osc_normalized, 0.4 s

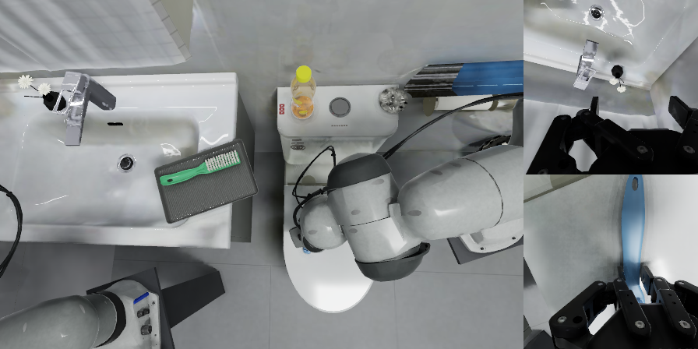R 67 -115 52, 18 -16 -97, -66 -75 0, 27. L 352 531 821, 50 1 -86, 0 100 1, 87. Camera 10 -13 1290, 24 3 -97, -31 -94 -11

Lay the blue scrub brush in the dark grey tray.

[-0.001, -0.001, 0.051, 0.000, 0.000, 0.000, 1.00, 0.000, 0.000, 0.000, 0.000, 0.000, 0.000, -1.00]
